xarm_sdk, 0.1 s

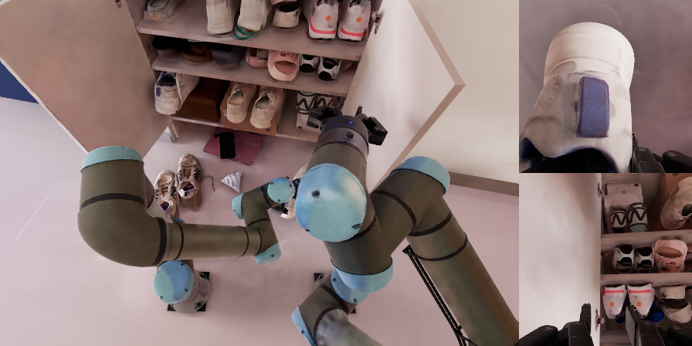R 245 -169 685, 87 -32 -37, 35 94 0, 35. L 364 -102 130, 47 -16 -87, 35 93 2, 19. Camera -139 7 1063, 53 0 -85, 1 -100 0
right.set_servo_cartesian([245.3, -168.8, 684.9, -179.8, 68.0, 160.0])
right.set_gripper_position(338)
left.set_servo_cartesian([364.0, -101.7, 130.0, 178.5, 29.8, 158.5])
left.set_gripper_position(181)

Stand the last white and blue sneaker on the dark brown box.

right.set_servo_cartesian([245.3, -168.8, 684.9, -179.8, 67.9, 159.9])
right.set_gripper_position(332)
left.set_servo_cartesian([342.3, -69.5, 184.0, 178.9, 30.1, 161.6])
left.set_gripper_position(0)
